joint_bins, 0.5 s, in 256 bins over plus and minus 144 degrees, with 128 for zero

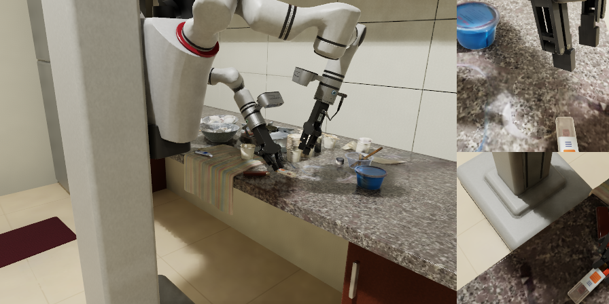R joints 47 74 -112 -67 -93 -102 60, 293 -264 115, -25 18 -95, 58 81 0, 38. L joints -57 -122 126 63 113 49 -146, 283 -174 35, 0 -65 -76, -100 -8 6, 19. Camera -488 -842 404, 62 73 -31, 76 -65 0

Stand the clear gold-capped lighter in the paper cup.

128 128 128 128 128 128 128 153 134 137 125 142 126 134 86 21
